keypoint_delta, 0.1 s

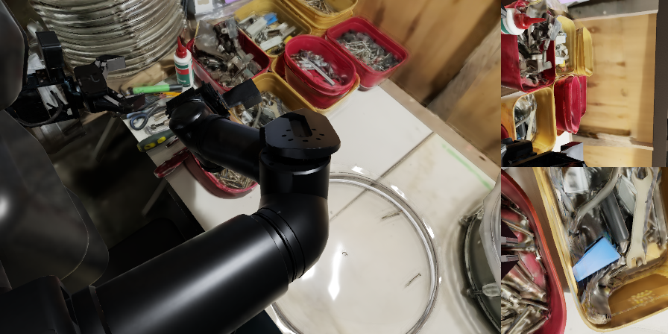R -50 712 392, 29 95 6, 40 -7 -91, 11. L -232 539 464, 84 24 49, 50 -1 -86, 107. Camera 761, 0 90 43, 100 0 0

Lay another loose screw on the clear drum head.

R498505500503500496499501504 L500500500498500504502500496
